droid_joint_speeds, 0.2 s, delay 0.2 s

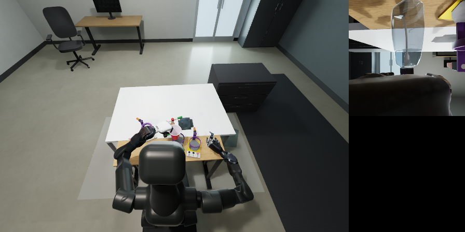R joints -17 -52 18 13 -123 9 -49, 484 -337 126, 94 0 -35, 0 100 0, 58, tips -55 85 167, -60 158 180, -50 91 113, -69 94 108, -86 95 101. L joints -62 31 -30 -14 26 7 -51, 458 8 251, 11 -19 -98, 51 -83 22, 4, tips -4 123 149, -3 155 158, 16 107 102, 27 112 103, 43 113 105. Camera -95 -35 1141, 63 1 -78, 2 -100 0

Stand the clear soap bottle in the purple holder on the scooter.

[0.00, 0.05, -0.04, 0.00, -0.05, -0.02, 0.04, 0.76, 0.002, 0.016, -0.004, 0.002, -0.059, 0.002, 0.000, 0.000, 0.000, 0.000, 0.000, 0.000, 0.000, 0.000, 0.000, 0.16, 0.20, 0.10, -0.21, -0.01, 0.10, -0.03, 0.98, 0.000, 0.000, 0.000, 0.000, 0.000, 0.000, 0.000, 0.000, 0.000, 0.000, 0.000, 0.000, 0.000, 0.000, 0.000]
